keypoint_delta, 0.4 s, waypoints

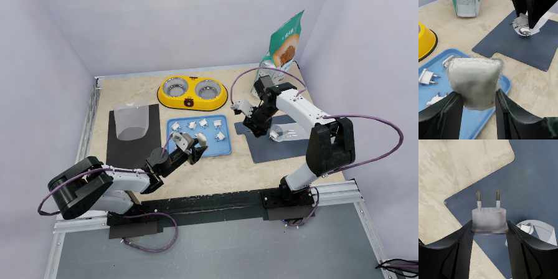R 189 778 471, -31 95 5, 32 5 94, 38. L -43 748 400, 74 2 68, 68 0 -74, 34. Camera 889, -2 87 49, 100 2 0

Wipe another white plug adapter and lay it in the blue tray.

R404451516459461464405455392 L501499500476501526522501475
